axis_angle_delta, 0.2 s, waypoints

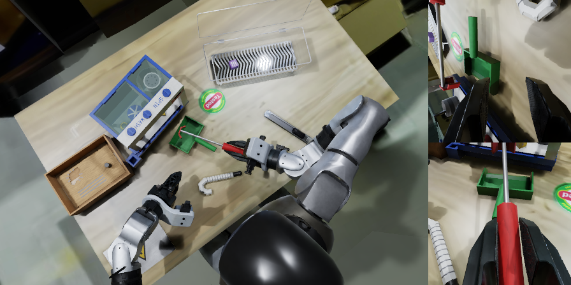R 191 -122 60, 87 35 -36, 37 -93 -1, 17. L 236 23 56, 11 -74 -66, -19 64 -74, 30. Camera 149 -13 835, 10 -12 -99, -76 -65 0

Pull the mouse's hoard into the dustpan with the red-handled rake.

right position: 0.1 -0.1 0.0; rotation: -0.18 -0.70 0.69 0.6; gripper: 0.0
left position: 0.3 1.1 0.6; rotation: -0.78 0.40 0.48 8.3; gripper: 3.2
